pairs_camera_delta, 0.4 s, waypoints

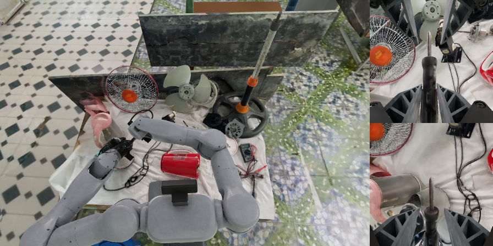R -251 61 1105, -26 20 95, 72 69 5, 29. L -299 109 1115, 24 -34 91, 72 69 6, 18. Camera 1329, -2 -52 -85

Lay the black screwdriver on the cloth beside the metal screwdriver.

R: position x=+0 y=-1 z=-1 rotation rx=+0.2 ry=+0.1 rz=+0.0 grip=+1 | L: position x=-15 y=-4 z=+4 rotation rx=+0.0 ry=-0.5 rz=-0.8 grip=-18
